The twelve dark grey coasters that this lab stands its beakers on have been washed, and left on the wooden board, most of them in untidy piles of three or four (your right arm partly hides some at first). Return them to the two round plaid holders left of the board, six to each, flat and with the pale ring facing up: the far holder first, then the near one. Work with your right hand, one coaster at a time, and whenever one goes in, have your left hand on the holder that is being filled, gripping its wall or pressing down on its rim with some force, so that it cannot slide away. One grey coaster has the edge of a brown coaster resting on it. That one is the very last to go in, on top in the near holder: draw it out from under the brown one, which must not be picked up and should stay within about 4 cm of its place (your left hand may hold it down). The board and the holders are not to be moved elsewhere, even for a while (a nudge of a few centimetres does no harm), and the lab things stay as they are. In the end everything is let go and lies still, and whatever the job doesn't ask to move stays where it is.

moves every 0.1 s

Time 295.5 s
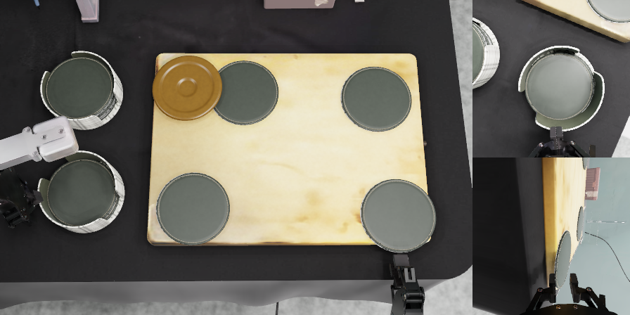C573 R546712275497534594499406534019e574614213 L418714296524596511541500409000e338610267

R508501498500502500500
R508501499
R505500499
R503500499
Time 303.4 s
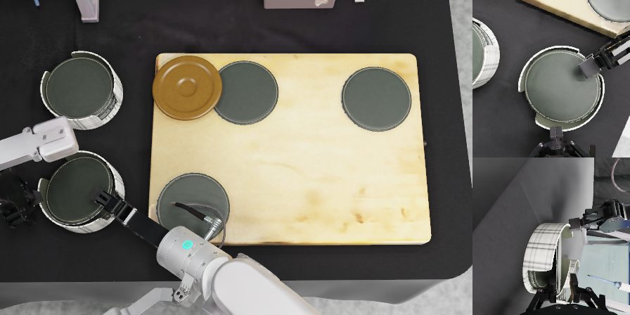C573 R442709296423537552469407520019e551666211 L418714296524596511541500409000e338610267

R509501494 L499505498
R514500491 L499505498
R516488489 L499505498
R517479489 L499505498
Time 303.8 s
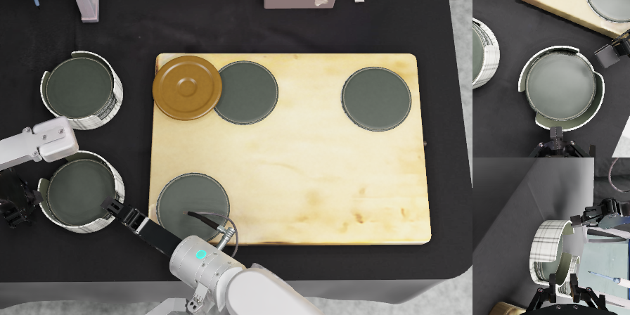C573 R448707293423538552469407521019e555662209 L418714296524596511541500409000e338610267

R516482502494505502521 L499505498
R514491515488510503521 L499505498
R512495522487512504514 L499505498
R511494523488512505500 L499505498
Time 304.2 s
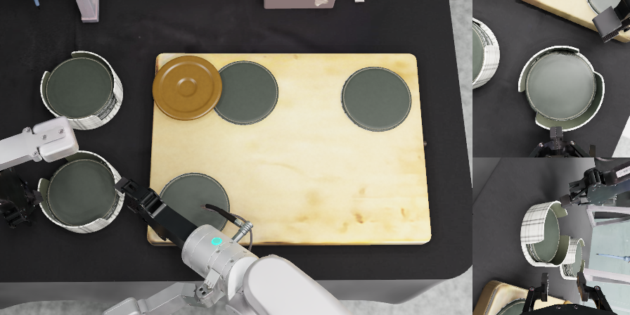C573 R453705298428543555477411540039e557660208 L418714296524596511541500409000e338610267

R512496523488513505500 L499505498
R513498523488513505500 L499505498
R513499523488513505500 L499505498
R513499524488514505500 L499505498
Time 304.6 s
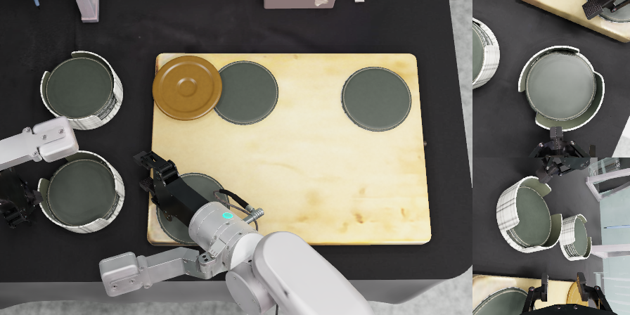C573 R459705306436548559493419558039e554663209 L418714296524596511541500409000e338610267

R513499523489514505500 L499502499
R512499523489514506500 L500500500
R513500523489514506500
R513499523489514506500
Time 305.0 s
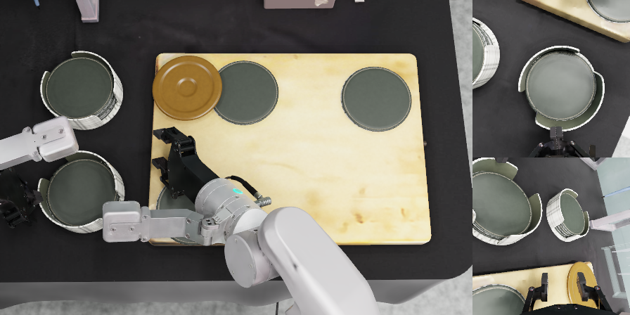C573 R464705315444554563513430571039e550668211 L418714296524596511541500409000e338610267

R513499523489515506500
R512499523490515506500
R512499522490514507500
R513500522490515507500
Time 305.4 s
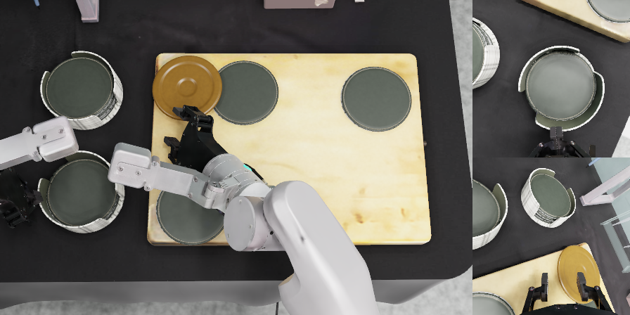C573 R469706323452559565534444576039e544672215 L418714296524596511541500409000e338610267

R513499523490515507500
R511499522490515507500
R512499523491515507500
R512499522491515507500
